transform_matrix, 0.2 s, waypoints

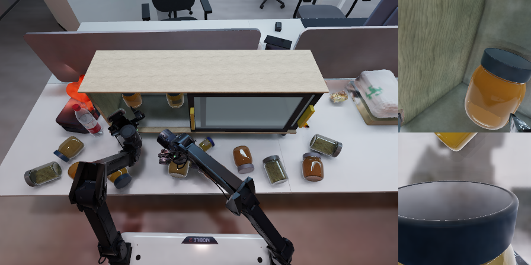R 337 89 99, 15 13 -98, -8 -99 -14, 87. L 545 354 182, 88 48 0, 47 -85 25, 88. Camera 6 -15 891, 52 2 -85, 2 -100 -1
right matrix: 0.985 -0.083 0.150 0.337 -0.102 -0.987 0.126 0.089 0.137 -0.140 -0.981 0.099; gripper: 0.087
left matrix: -0.118 0.469 0.875 0.545 0.218 -0.848 0.484 0.354 0.969 0.248 -0.002 0.182; gripper: 0.088

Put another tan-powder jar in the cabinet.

right matrix: 0.992 -0.081 0.100 0.331 -0.091 -0.991 0.095 0.093 0.091 -0.103 -0.990 0.064; gripper: 0.065
left matrix: -0.092 0.564 0.821 0.513 0.361 -0.750 0.555 0.376 0.928 0.347 -0.135 0.150; gripper: 0.089
